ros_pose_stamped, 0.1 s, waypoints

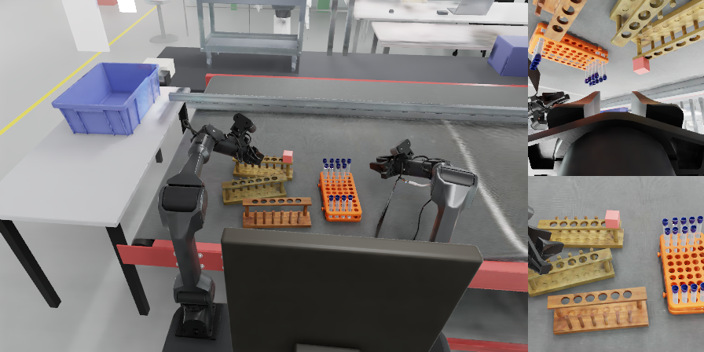R 489 -296 151, 66 67 -34, -71 71 0, 25. L 403 139 254, 50 -62 -61, 78 63 1, 36. Camera -548 135 927, 78 -2 -63, -2 -100 0
right_pose: {position: {x: 0.4887, y: -0.2957, z: 0.1505}, orientation: {x: -0.312, y: 0.756, z: 0.222, w: 0.531}}
right_gripper: {position: 0.0246}
left_pose: {position: {x: 0.4032, y: 0.1389, z: 0.2541}, orientation: {x: 0.389, y: 0.808, z: -0.188, w: 0.401}}
left_gripper: {position: 0.0355}

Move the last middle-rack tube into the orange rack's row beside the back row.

right_pose: {position: {x: 0.4939, y: -0.3167, z: 0.1629}, orientation: {x: -0.300, y: 0.755, z: 0.220, w: 0.540}}
right_gripper: {position: 0.0322}
left_pose: {position: {x: 0.4038, y: 0.1391, z: 0.2541}, orientation: {x: 0.391, y: 0.806, z: -0.193, w: 0.401}}
left_gripper: {position: 0.0364}
